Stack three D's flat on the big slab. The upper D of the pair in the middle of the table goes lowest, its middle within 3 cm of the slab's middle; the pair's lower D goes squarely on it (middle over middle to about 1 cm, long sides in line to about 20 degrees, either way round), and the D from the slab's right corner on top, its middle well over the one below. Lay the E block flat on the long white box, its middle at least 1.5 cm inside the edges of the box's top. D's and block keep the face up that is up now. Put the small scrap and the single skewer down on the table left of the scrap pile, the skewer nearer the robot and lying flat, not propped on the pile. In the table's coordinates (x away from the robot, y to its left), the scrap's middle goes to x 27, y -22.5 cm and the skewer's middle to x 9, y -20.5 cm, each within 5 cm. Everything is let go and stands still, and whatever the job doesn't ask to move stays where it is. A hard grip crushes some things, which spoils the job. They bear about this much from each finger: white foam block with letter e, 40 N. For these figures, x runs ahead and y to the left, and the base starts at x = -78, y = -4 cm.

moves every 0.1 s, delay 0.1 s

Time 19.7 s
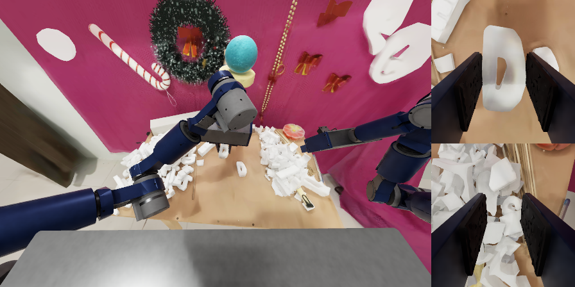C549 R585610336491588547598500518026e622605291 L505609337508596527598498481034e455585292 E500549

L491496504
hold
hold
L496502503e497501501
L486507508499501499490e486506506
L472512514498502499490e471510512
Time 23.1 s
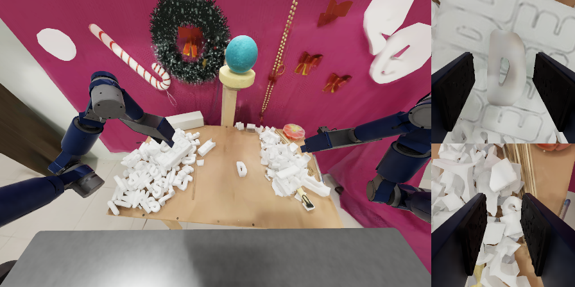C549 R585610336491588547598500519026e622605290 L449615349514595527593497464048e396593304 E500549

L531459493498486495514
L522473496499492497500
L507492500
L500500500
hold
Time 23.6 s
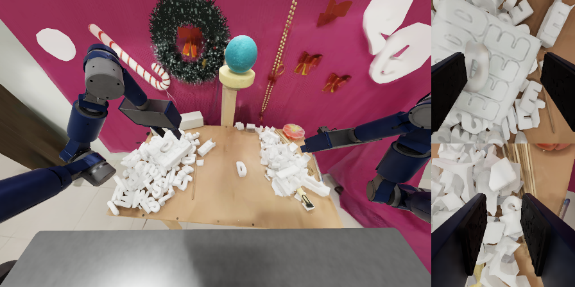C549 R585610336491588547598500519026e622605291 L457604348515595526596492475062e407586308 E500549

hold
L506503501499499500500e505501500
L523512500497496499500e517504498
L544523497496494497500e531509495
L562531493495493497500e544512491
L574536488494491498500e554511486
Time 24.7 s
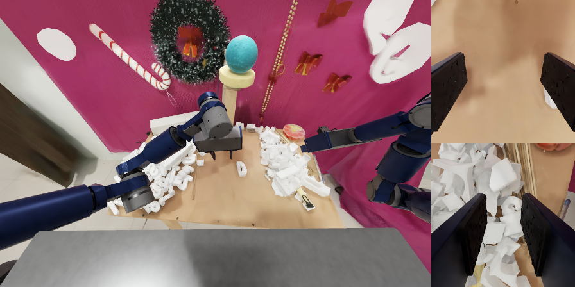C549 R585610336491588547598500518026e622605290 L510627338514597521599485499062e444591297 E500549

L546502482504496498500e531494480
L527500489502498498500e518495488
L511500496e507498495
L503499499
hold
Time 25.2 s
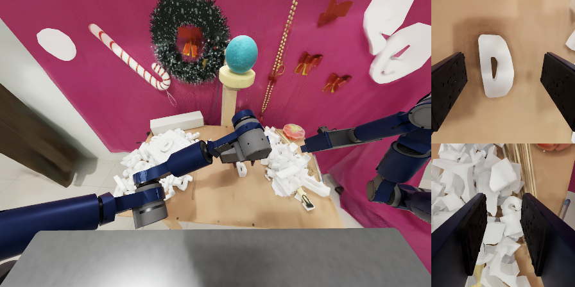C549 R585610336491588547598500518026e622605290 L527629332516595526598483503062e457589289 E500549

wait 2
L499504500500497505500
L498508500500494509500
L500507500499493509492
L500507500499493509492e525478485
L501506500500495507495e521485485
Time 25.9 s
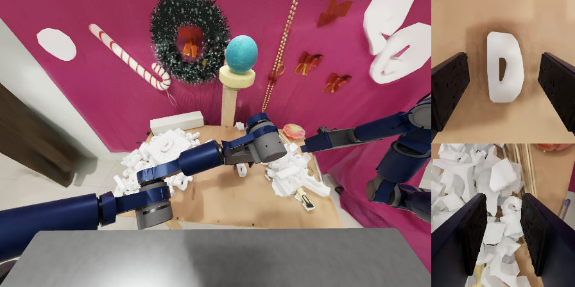C549 R585610336491588547598500518026e622605290 L526633333500597525599497513056e463583287 E500549

L502507498500497505500
L500508500
L500507500
L500506500
L500504500
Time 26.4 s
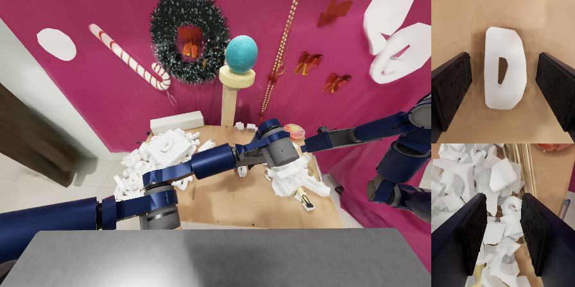C549 R585610336491588547598500518026e622605290 L527636332495597525599501516054e468580283 E500549

L500502500500500500473e503504494
L500501500500500500473e504503493
L501500499500500500489
L500499499500500500493
L500489499500500500493
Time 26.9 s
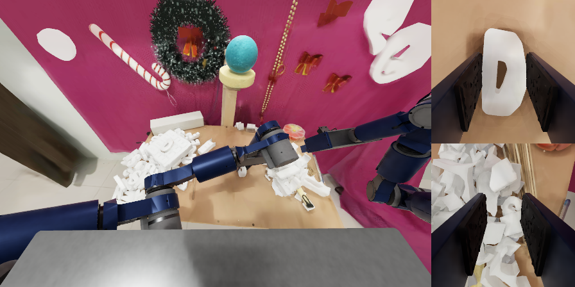C549 R585610336491588547598500518026e622605290 L527637332495597526599501516033e468581282 E500549

L500480500500500500493
L486467504500507499490
L471459507501515498490
L458465510501516499490
L454470511501516499490
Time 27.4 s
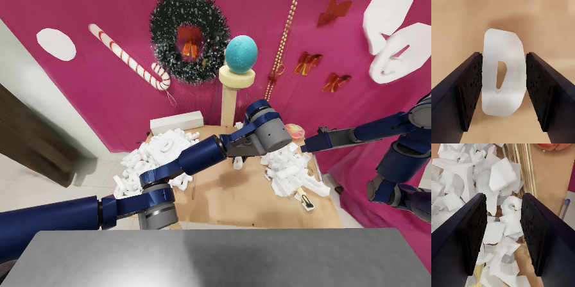C549 R585610336491588547598500518026e622605291 L519622334501596527600499501033e463583286 E500549

L452471512502516499490
L452470512502517498490
L472483507501509499490e486504508
L492496502e499501499
hold
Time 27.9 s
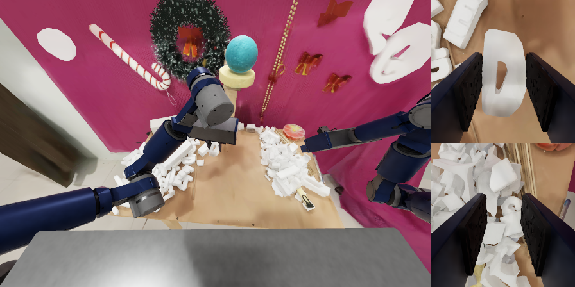C549 R585610336491588547598500519026e622605290 L499610338509596528597498478033e450589294 E500549

hold
hold
L497501502e496501502
L487505507499501500490e485504508
L473509514499502499490e471508514
L460511519499502499490e457510518
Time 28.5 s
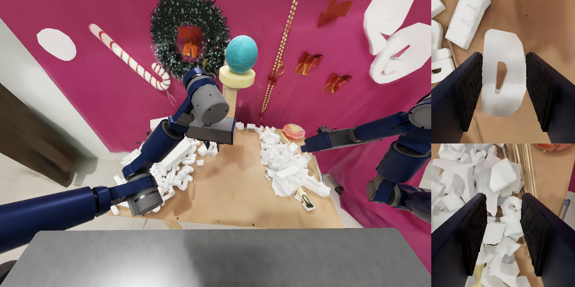C549 R585610336491588547598500518026e622605290 L496612340509596527597497476033e446590296 E500549

L450510520499502499490e446508520
L443506520500503499490e438504520
L439501517501504500490e434500517
L438496512501504500490e434495512
L442493508501503500490e438492508
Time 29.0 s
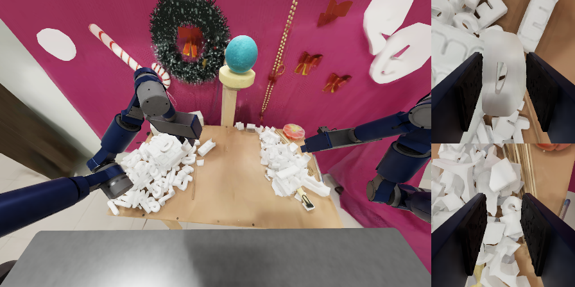C549 R585610336491588547598500518026e622605291 L465614349513596525595495469033e415592304 E500549

L451492504501503501490e447490504
L463492500501503501490e460491501
L477495499e475495499
L491498500e490498499
L498499500
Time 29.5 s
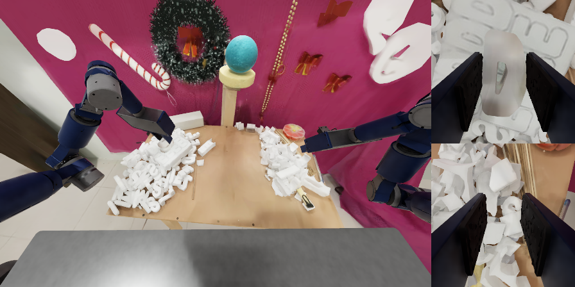C549 R585610336491588547598500519026e622605291 L449612350513596526594496466033e396589306 E500549

hold
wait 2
L501503500
L501506500
L501507500
L500507500501500500490
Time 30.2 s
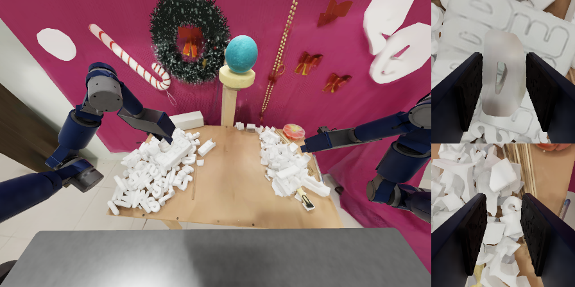C549 R585610336491588547598500519026e622605291 L450613350514596526594496466033e395590305 E500549

L500506500
L500504500
L500501500500500500516
L499500500500500500516
L500500500500500500507
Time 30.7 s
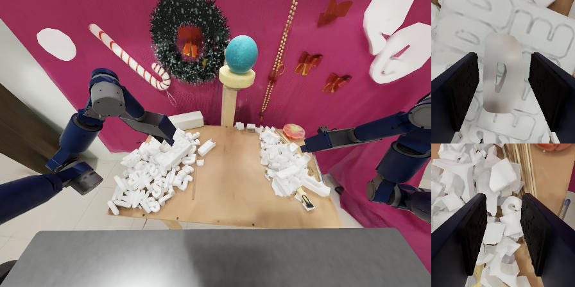C549 R585610336491588547598500519026e622605291 L450615350514595527594496466048e395591305 E500549

L500501500
L500490500
L500479500
L516466504502507500514
L531459507503515501514
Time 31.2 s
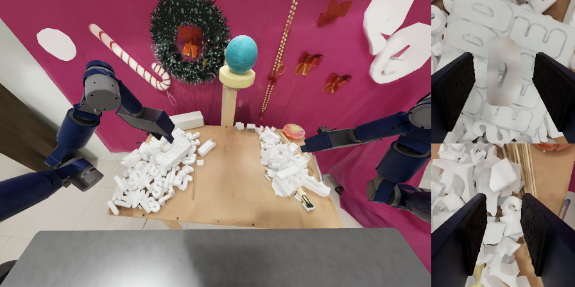C549 R585610336491588547598500519026e622605290 L451608350514595527593497462057e397587307 E500549

L522473505502510500505
L506491502
hold
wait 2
L510507503500501500500e506502500
L534525509499505500500e519509498
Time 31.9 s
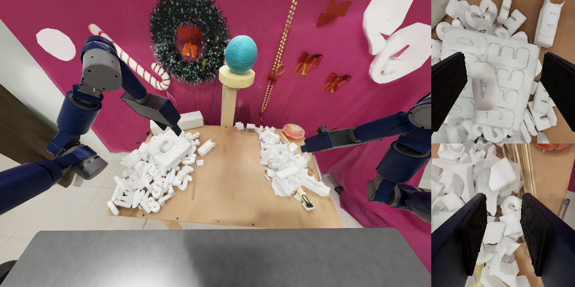C549 R585610336491588547598500519026e622605291 L458601352517595528589498454062e403581309 E500549

L558544515500510500500e533516495
L569553515502512500500e539519492
L562550511503511501500e537517491
L541534506502508501500e525511493
L517514501501503500500e510504497
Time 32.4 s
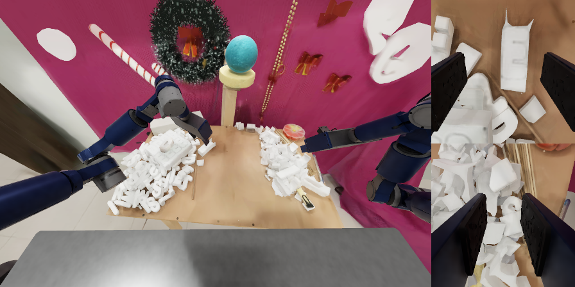C549 R585610336491588547598500518026e622605290 L486623359520594526579500439062e417588307 E500549

L504502500
hold
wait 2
L499505501500500500495
L498510501500500500495
L498512501500500500491
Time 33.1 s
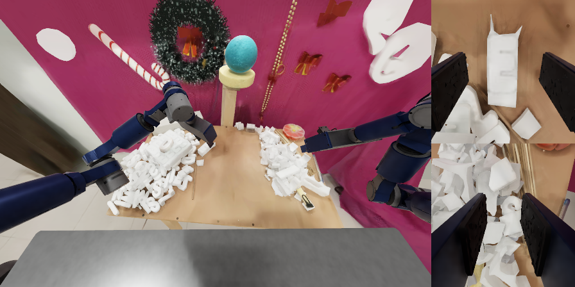C549 R585610336491588547598500519026e622605290 L488627359521594527579500438058e419590306 E500549

L499512500500501501493
L500512500499501501495e506511493
L500512500e506513492
L501513499
L500512500
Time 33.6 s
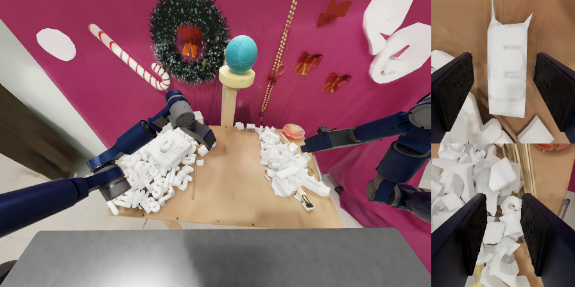C549 R585610336491588547598500519026e622605291 L488633360520594526578500438050e420594304 E500549

L500508500
L500505499
L500502500500500500495e504507495
L499501500500500500495e505507495
L500500499500500500489
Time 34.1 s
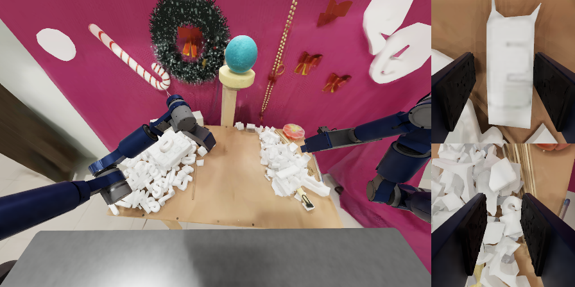C549 R585610336491588547598500519026e622605291 L487636360520594526578500438047e420596302 E500549

L500500500500500500489
L500490500500500500489
L500480500500500500489
L494467515501492500489
L487459529500485500492
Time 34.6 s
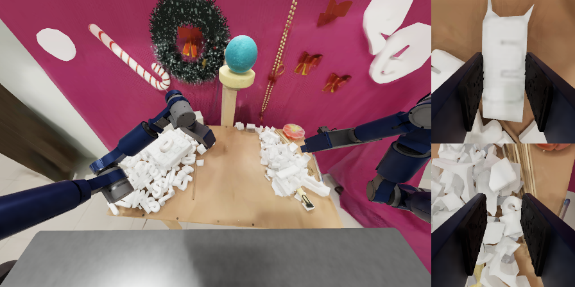C549 R585610336491588547598500519026e622605291 L486629362519594527581500441028e422594303 E500549

L492473520500491500494
L499491505501498499495
L500500500500500500495
L500500500500500500505
hold
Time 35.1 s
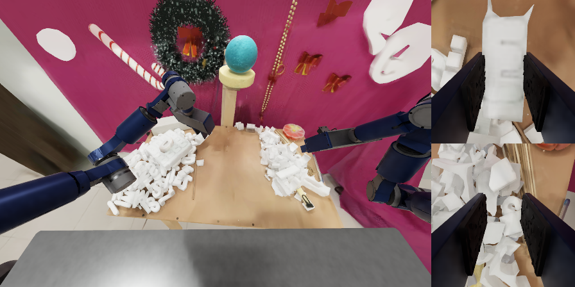C549 R585610336491588547598500519026e622605290 L485622367517594529586500448028e424587306 E500549

hold
hold
hold
L492497510500498500500e499496502
L470491533501495501500e494487506
L445483556502492502500e488477510
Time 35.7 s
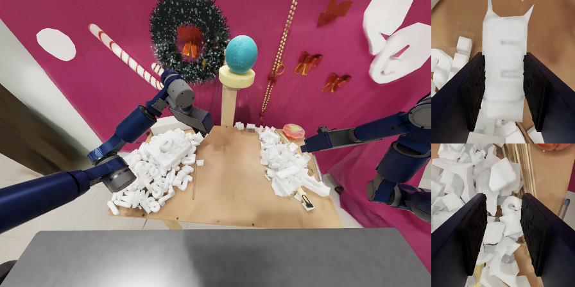C549 R585610336491588547598500518026e622605290 L481621370516594529586500450028e423586307 E500549

L428478563501491501500e485469512
L426477555500492499500e484468511
L438481540500493498500e487472508
L461488523500496498500e492481504
L485495508e497491502
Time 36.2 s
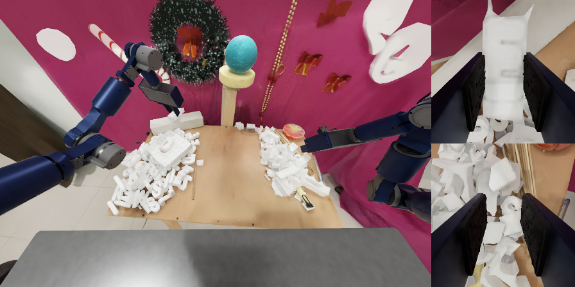C549 R585610336491588547598500519026e622605290 L448612396513594531592500462028e416573311 E500549

L498498501
hold
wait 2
L500504500
L500509501
L500511500
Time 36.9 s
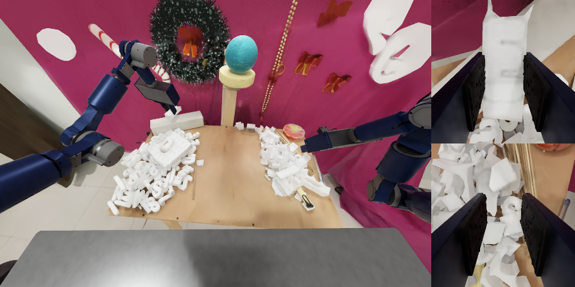C549 R585610336491588547598500519026e622605290 L446613397513594532593500462028e416572311 E500549

L500511500499500501500
L500512500
L500511500
L500507500
L500504500
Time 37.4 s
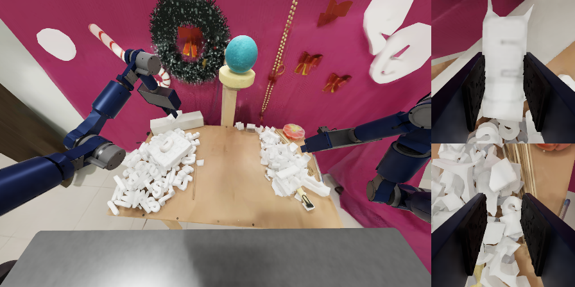C549 R585610336491588547598500519026e622605290 L446618397512594531593500462028e416575311 E500549

L500501500500500500518
L500501500500500500518
L500500500500500500507
hold
L500483500
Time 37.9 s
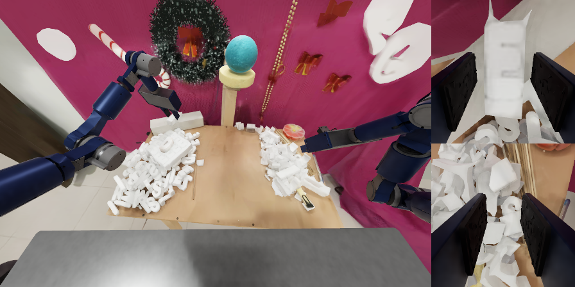C549 R585610336491588547598500519026e622605290 L446619397512594531593500462045e416575311 E500549

L500467500
L505457487502493500529
L510455472503485499529
L514463462502485499509e522513494
L516468458502487500500e527511493
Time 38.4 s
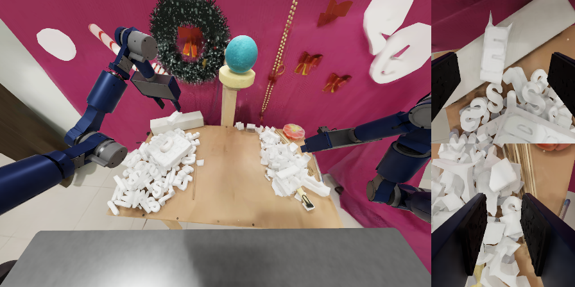C549 R585610336491588547598500519026e622605290 L449601389508593535597500476074e419572311 E500549

L517470456501493500500
L517469456
L510482475
L503495494
hold
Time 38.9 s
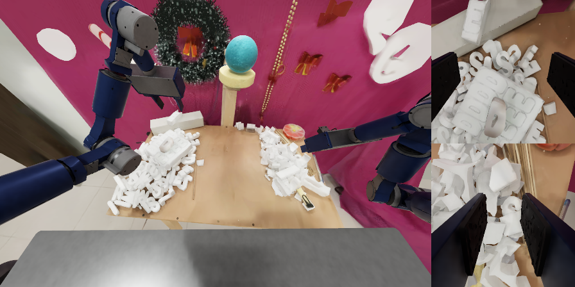C549 R585610336491588547598500519026e622605291 L456588371506593537599501484074e429574309 E500549

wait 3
R496501501498500502500e497500501
R484506502496501504500e489503503
R467511504493502507500e477506505
R451516504490503510500e466507507
R437520501488504510500e457508507
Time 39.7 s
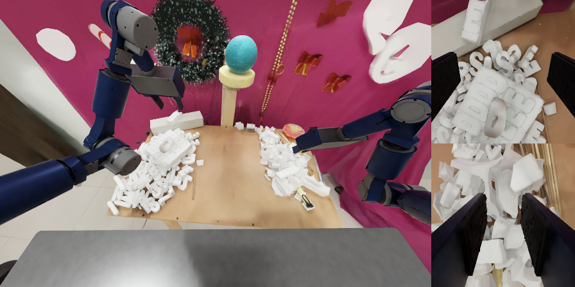C549 R576614337485591539598509516026e615606292 L456588371506593537599501484074e429574309 E500549

R425524497486504509500e449506507
R415525491485503506500e442503505
R409525484486502502500e437499503
R409522478490502498500e435495500
R411520472494502494500e435491496
